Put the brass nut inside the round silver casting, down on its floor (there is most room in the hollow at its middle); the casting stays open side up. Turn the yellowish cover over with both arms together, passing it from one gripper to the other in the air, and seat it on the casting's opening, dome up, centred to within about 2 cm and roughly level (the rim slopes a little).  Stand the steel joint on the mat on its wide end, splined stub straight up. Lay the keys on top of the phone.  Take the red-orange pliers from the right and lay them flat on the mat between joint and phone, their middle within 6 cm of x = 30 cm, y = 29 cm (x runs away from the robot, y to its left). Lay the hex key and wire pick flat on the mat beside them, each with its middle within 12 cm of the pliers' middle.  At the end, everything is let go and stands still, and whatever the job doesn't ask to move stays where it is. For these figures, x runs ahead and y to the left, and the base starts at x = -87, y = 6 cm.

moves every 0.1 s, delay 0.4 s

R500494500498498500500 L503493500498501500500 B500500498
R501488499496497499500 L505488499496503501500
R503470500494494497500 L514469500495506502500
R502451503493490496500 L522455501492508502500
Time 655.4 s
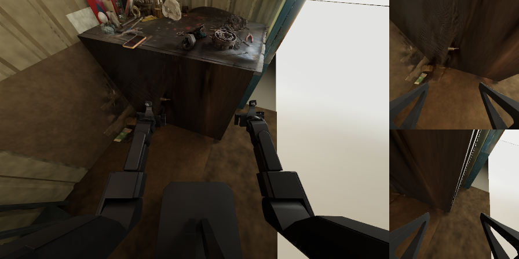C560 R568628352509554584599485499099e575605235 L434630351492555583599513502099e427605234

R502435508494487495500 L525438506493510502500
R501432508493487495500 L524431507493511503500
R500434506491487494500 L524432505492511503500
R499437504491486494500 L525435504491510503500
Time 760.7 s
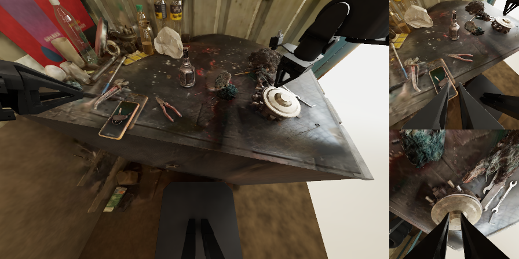C560 R578564333496600504582501557021e630494274 L436543298549565559577500436019e369503206

R545499503499505499500
R545499502499505499500
R545502502499505499500
R543503500499505498500
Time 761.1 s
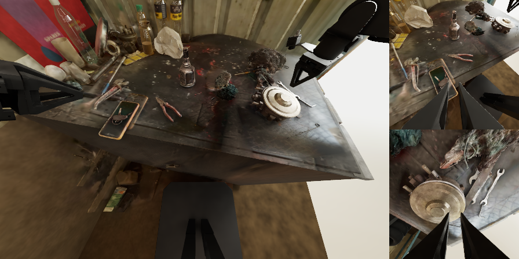C560 R593564334497600501583501556021e634495268 L436543298549565559577500436019e369503206

R536513499499505499500
R528522499499503500500
R523525497
R520522495498503499500
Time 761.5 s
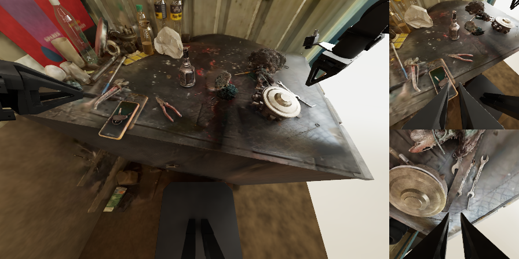C560 R608564335499600501584500554021e636496264 L436543298549565559577500436019e369503206

R515516496
R511514496
R510515495
R510514495
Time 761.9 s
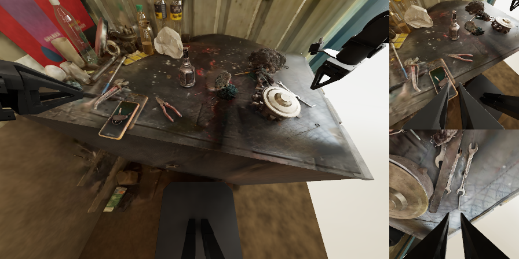C560 R615571336500600501585500552021e637498264 L436543298549565559577500436019e369503206

R509511496e503509497
R508509496e504509497
R506509496
R507505498
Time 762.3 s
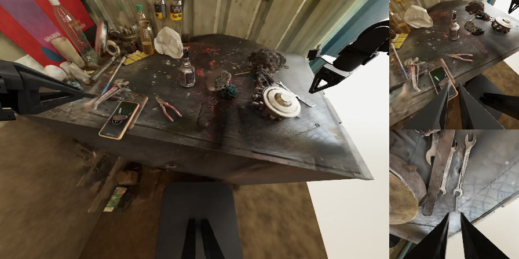C560 R617575336500600501585500552021e637499265 L436543298549565559577500436019e369503206

R507505498
R506504497
R505502497
R505501497
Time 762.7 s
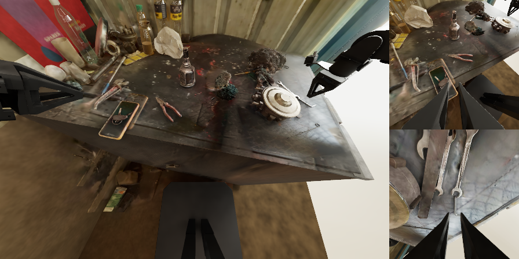C560 R618578335500600500585500552021e637501265 L436543298549565559577500436019e369503206

R505501497
R505501497
R504501498
hold
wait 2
